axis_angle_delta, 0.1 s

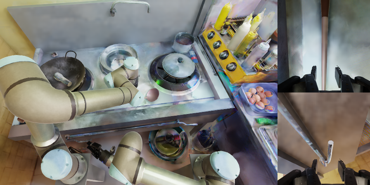R 153 344 -117, 51 86 -1, -35 20 -91, 44. L 447 52 64, 0 1 -100, 99 12 0, 40. Camera -86 13 944, 53 0 -85, 0 -100 1

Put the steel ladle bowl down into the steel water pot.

right position: 0.0 0.0 0.0; rotation: -0.43 -0.76 0.49 0.1
left position: -0.1 0.0 -1.6; rotation: 0.02 1.00 0.01 0.5; gripper: 4.0
